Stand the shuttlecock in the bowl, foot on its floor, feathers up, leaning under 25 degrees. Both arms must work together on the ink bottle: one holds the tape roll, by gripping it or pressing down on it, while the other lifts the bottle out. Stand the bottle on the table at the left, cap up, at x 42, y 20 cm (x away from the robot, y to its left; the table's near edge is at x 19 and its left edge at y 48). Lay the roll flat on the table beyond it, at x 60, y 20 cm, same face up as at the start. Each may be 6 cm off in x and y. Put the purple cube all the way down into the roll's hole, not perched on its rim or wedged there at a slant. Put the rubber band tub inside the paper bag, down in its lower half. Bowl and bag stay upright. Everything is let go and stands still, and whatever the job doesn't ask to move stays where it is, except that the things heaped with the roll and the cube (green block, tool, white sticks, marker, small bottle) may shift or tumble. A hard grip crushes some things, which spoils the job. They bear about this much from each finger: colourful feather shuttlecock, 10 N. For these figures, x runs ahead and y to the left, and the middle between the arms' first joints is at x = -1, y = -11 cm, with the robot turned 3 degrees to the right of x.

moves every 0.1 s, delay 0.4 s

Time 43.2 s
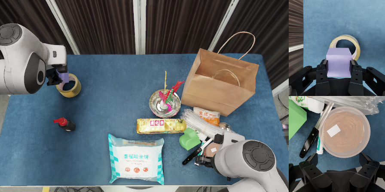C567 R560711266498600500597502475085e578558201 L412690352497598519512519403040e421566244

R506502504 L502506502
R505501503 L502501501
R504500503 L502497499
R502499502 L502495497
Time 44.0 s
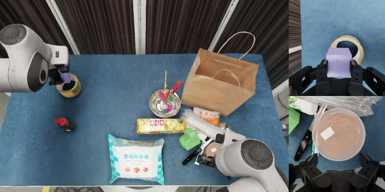C567 R563712267501600500596499473085e575557205 L413695354498599517511517402040e420568247

R498499499 L499497497
R498499499 L499497497
R498499499 L499499497
R498499499 L500500497
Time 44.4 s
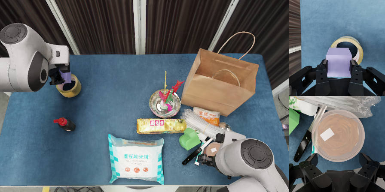C567 R563712267501600500596499474085e575557205 L413695354498599516511517402040e420568247

R498499499 L500501497
R498499499 L500501498
R498499499
R498499499
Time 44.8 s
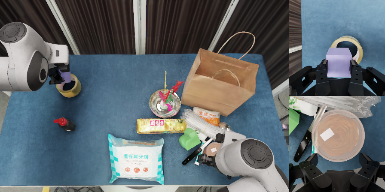C567 R563712267501600500596499474085e575557205 L413694353498599517511517402040e420568247

R498499499
R498499499
R499499498
R499500498
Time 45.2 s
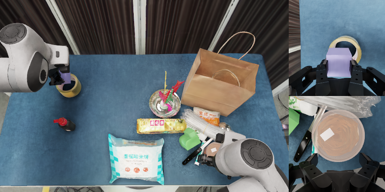C567 R563712267501600500596499474085e575557205 L413694353498599516511516402040e420567246

R500500498
R501501498
R501501498
R501501498
R502501503 L501504501
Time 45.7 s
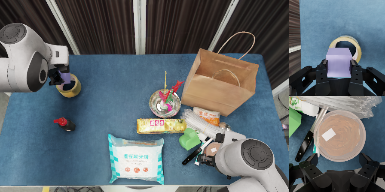C567 R562712268500600501596500474085e576557204 L413694353498599516511516402040e420567246

R503501508 L501507501500500502490
R504502514 L502511500
R505502519 L503514501500499503490
R506500524 L504516502499499503490
R509500527 L504518503499500503490
R511500528500498497500 L502519503497500502490
R513500527500498496500 L500520502496500501490
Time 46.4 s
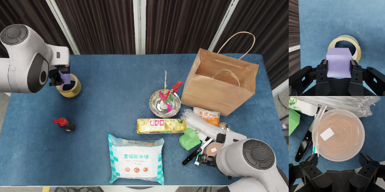C567 R562712268498600500596502472085e576557205 L413695352496599516511517402040e420568247

R513499524500498496500e488499519 L499520503494500500490
R513497521499498495500 L498519504493500500490
R511495517499498496500 L497519506490500500490
R509493515500498496500 L498519508489500500490
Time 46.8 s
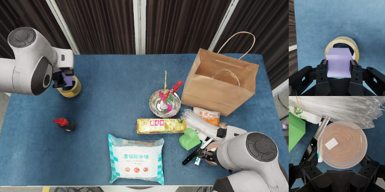C567 R562711273496600500596504472085e577558207 L415698351494599515511515402040e420568248

R506491513500498497500 L499519509488500500490
R504489512500498497500 L500519509489501499490
R503490511 L501516509492501499490
R503491511 L501513508494501499490
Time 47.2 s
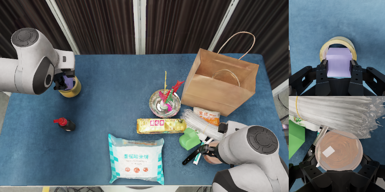C567 R565710275498600500596502472085e577558208 L414701350494600508512509401040e420570251

R503494511 L502510507496501499490
R503495510 L502507506497501499490
R503496510 L502506505497502499490
R503496509 L502506505497502499490
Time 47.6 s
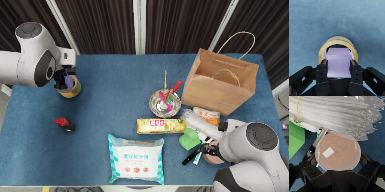C567 R565709276499600499596501474085e578558206 L414704350494600501512502401040e419573254

R503496508 L502506505
R502498506 L502505504
R501499503 L501504503
hold
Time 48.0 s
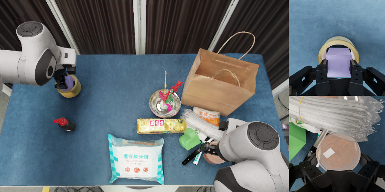C567 R565708277499600499596501474085e578558206 L414705351494600499512500401040e419574255

hold
L500498499
L500497498
L500497498
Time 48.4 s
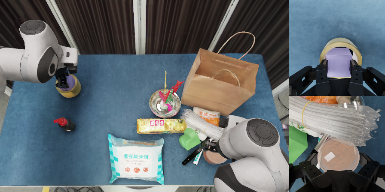C567 R565707279500600500597500474085e578558206 L414707352494600498510498401040e419575257

L500497498
L500497498
L500497498
L500497498
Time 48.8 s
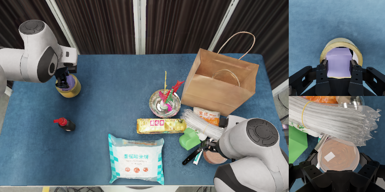C567 R565707279500600500597500474085e578558206 L414707352495600498511498401040e419576257

L500498498
L500498498
L500499498
L500499497
L501500497
L501500497
L501501498
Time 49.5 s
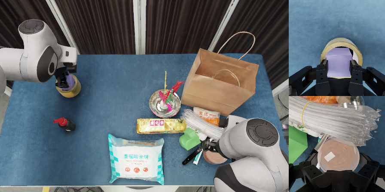C567 R565707279500600500597500474085e578558206 L414706353495600498511499401040e419576257

hold
hold
hold
hold
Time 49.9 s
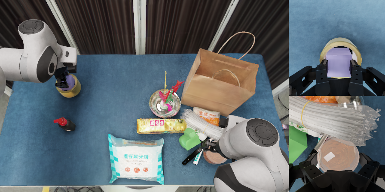C567 R566707279500600500597500474085e578558206 L414706352495600498511498401040e419575257

hold
R500501500501500501460 L500500501501499500518
R500501500501500501460 L500500501501499500518
R500501500501500501460 L500500501501499500518
R500499498500500501460 L500500501501499500509
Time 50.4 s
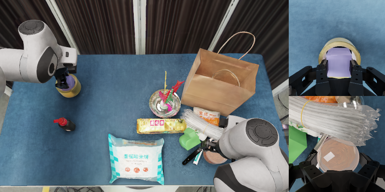C567 R566708278500600499597499474085e578558206 L414706352495600498511498401040e419575257

R500499498500500501460
R500499498500500501460
hold
hold
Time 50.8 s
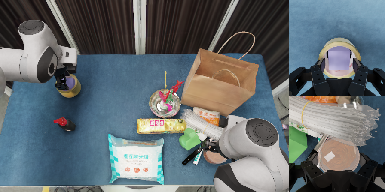C567 R566707279500600500597499474081e578558206 L414706352495600498511498401058e419575257

hold
hold
hold
R498494493
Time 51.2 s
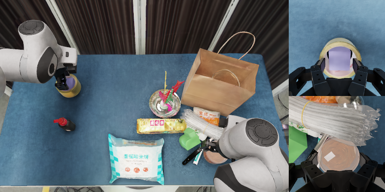C567 R566707279501600500597499474081e578558206 L414706352495600498511499401058e419575257

R497488488
R495476488 L500489500
R492465493501501503490 L500477500
R491443503503502504490 L500463500
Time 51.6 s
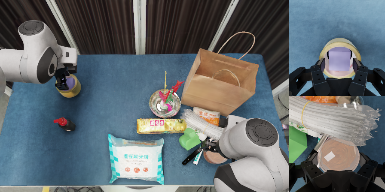C567 R566707278501600500597499475081e578558204 L414706352495600499511499401058e419575256

R491424509504502504490 L500452498
R492407513505502504490 L501449496
R492397515505502505490 L501452496498502500500
R490393514504502506490 L500462496497503499500
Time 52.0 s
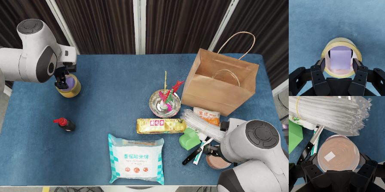C567 R567702274504600496597495474081e583561192 L414702353495600500512501401058e420573254

R489394513502501507490 L500472496497503499500
R488399520501500506490 L500485498497503499500
R488403529500499506490 L500494499497503499500
R487417549499498505490 L501499500497503498500
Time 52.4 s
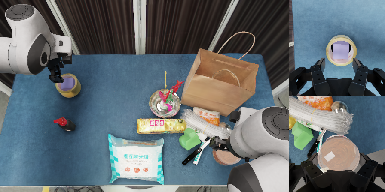C567 R567676277505600499596495471081e592569171 L414687352494600501514501401058e421568248

R485430567498497505490 L501501500497503498500
R485455585496497504490 L500501501497503498500
R487475598495497503490 L500501501498503499500
R489493603494497501490 L500500502498502499500
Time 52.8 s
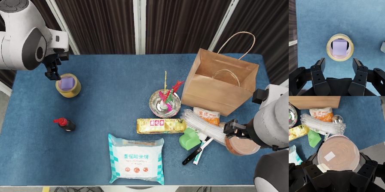C567 R569647283503600503594498467081e595573167 L414683352493600500514501401058e422567245

R491501604495498500490 L500501504
R491502594497498499490 L500501504
R492499584 L500503504
R492496569e424488567 L500503503
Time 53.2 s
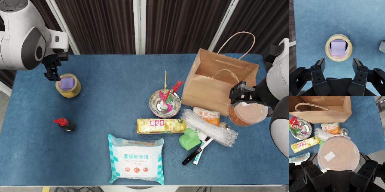C567 R568636304499600503595502468081e590565184 L414683351494600499512500401058e422567245

R493495557e430495555 L500503501
R494496547
R496498541
R496497531
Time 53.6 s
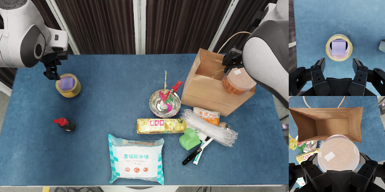C567 R568639326500600499594500467081e574558207 L414683352495600498511499401058e421567246

R495495523502498501490
R492493518502498502490
R489492515503497503490
R489492513503497503490
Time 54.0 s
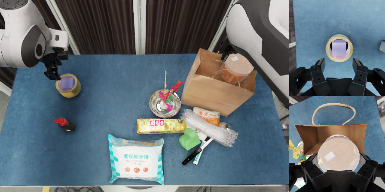C567 R569640335501600498594498467081e561557217 L414684352495600498511498401058e421568247

R489492513502497503490
R490494512502498503490
R492496509
R495499505
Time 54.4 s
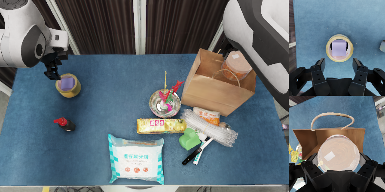C567 R569640337502600498594497467081e558557220 L414684352495600498511498401058e421568247

R497501501
R498501499
R499500498
R500499498
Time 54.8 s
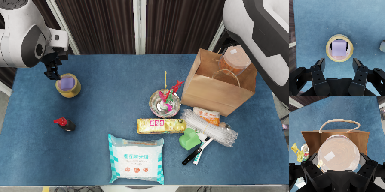C567 R567638340500600500595500469081e556557221 L414684352495600498511498401058e421568247

R500499498
R499499498
R499499498
R498499498
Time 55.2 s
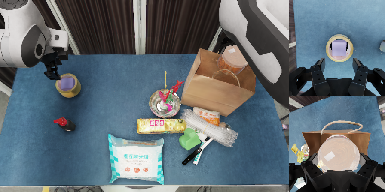C567 R567639340500600500595500469081e555558222 L414684352495600498511498401058e421567247

R498499498
R498499498
R499499498
R499499498
R499499498
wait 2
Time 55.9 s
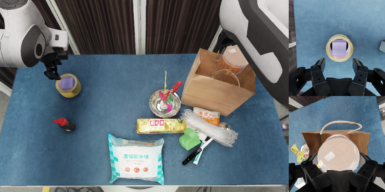C567 R567639340500600500595500469081e555558221 L414684352495600498511498401058e421567247

hold
hold
R500502499
R500502499
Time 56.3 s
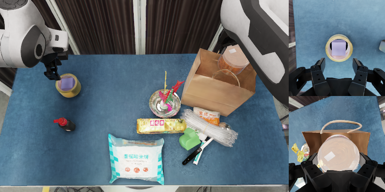C567 R567638340499600500595500469081e555557221 L414683352495600498511498401058e421567246

R500502499
R501505499500501499490
R501508499500503499490
R501511499500503499490
R501513501501503499490
R502515502
R502515503
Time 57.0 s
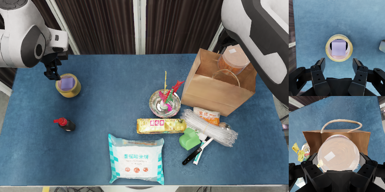C567 R566638339499600499595501469081e556557221 L414683352495600498511498401058e421567246

R501515504
R501515504
R501516505
R501516505
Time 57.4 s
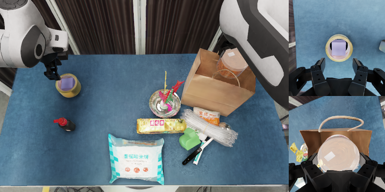C567 R566642338499600499595500468081e556557221 L414683352495600498511498401058e421567246

R501523506
R502529506
R503535507
R504540507
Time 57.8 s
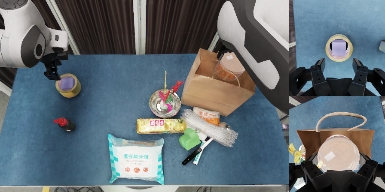C567 R566645338499600499595501468081e555557221 L414683352495600498511498401058e421567246

R506542507
R508543508500500497490
R510546508500500497490
R510549508500500497490
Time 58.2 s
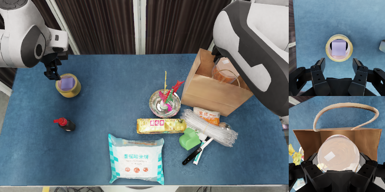C567 R565652337497600500594503467081e554558222 L414683352495600498511499401058e421567246

R510556506500501496490
R510561504500501496490
R511558505500501496490e476518533
R511555506500500496490
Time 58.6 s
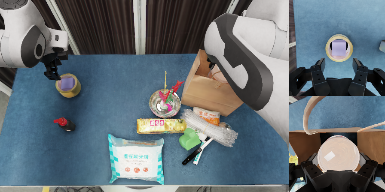C567 R564662338496600500594503467081e548560227 L414683352495600498511499401058e421567246

R511549507
R511546507
R511537507
R510531506
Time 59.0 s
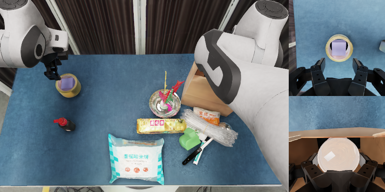C567 R564678338498600500594502467081e542563233 L414683352495600498511499401058e421567246

R510525506
R509522506
R509521506
R510521505
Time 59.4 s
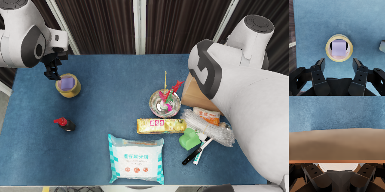C567 R564688338499600499594501467081e539566238 L414683352495600498511499401058e421567246

R510518505
R510515504
R510512505
R509510505
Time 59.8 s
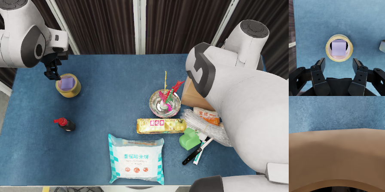C567 R564691338499600499594501467081e537568240 L414683352495600498511499401058e421567246

R509509505501500499514
R509509505
R508509504
R506507503
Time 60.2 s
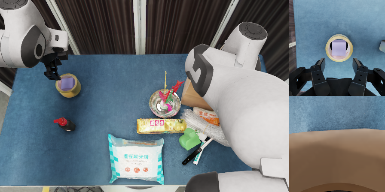C567 R564693338499600499594500467081e537569242 L414683352495600498511499401058e421567246

R503504503
R500501503
R499499503
R499498503
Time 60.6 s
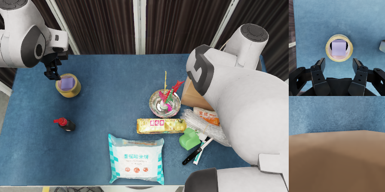C567 R567695339500600500594500467085e537569243 L414683352495600498511499401058e421567246

R499498501
hold
hold
hold
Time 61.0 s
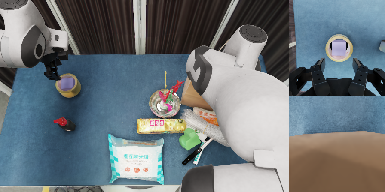C567 R567695339500600500594500467085e536570243 L414683352495600498511499401058e421567246

hold
R500484498
R500467498
R500440498
R499418497e535468455
R497404494e544465447
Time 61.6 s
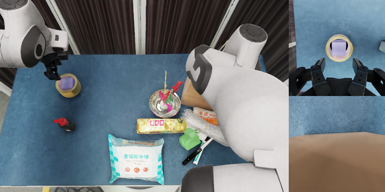C567 R567695340500600500594500467085e537569243 L414683352495600498511499401058e421567246

R496401491
R498411489
R499424488
R499445489
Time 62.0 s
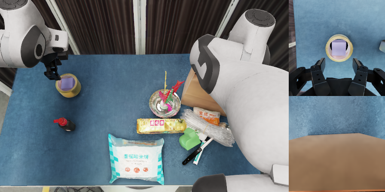C567 R567678342502600499595498467085e541565237 L414683352495600498511499401058e421567246

R500461491
R501479492
R502491493499501497500
R503497493499501497500
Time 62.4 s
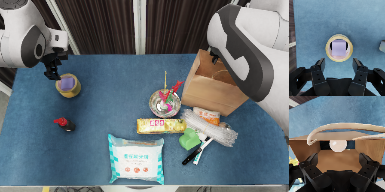C567 R566652341498600501595502467085e551559227 L414683352495600498511499401058e421567246

R504499492499501497500
R505499492499501497500
R505499492499501497500
R502499493
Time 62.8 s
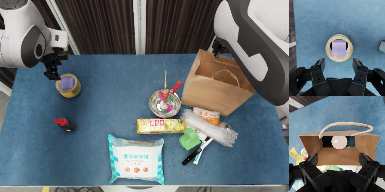C567 R566647341497600501595503468085e553558224 L414683352495600498511499401058e421567246

R500499494
R499500495
R499501496
R499502497
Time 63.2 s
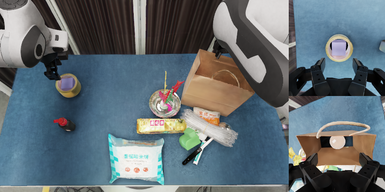C567 R567647341501600500594499467085e553558224 L414683352495600498511499401058e421567246

R500502499
hold
hold
R500500502
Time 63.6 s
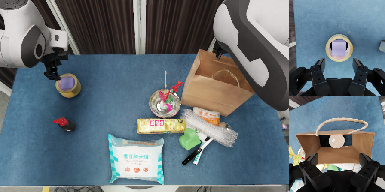C567 R567647339500600500594500467085e554558223 L414683352495600498511499401058e421567246

R500500502
R500500502
R500500502
hold
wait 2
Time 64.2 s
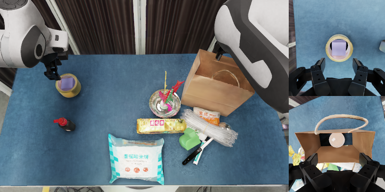C567 R567647339500600500594500467085e555558222 L414684352495600498511499401058e421567246

hold
hold
hold
hold
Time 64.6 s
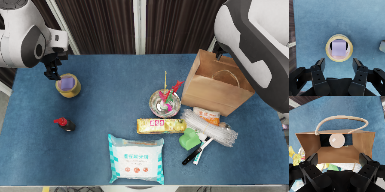C567 R567647339500600500594500467085e555558222 L414684352495600498511499401058e421567246

hold
hold
hold
hold
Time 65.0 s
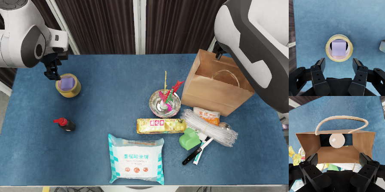C567 R567647339500600500594500467085e555558222 L414684352495600498511499401058e421567246

hold
hold
hold
hold
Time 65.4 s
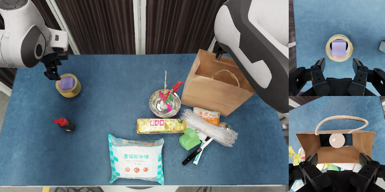C567 R567647339500600500594500467085e555558222 L414684352495600498511499401058e421567246

done
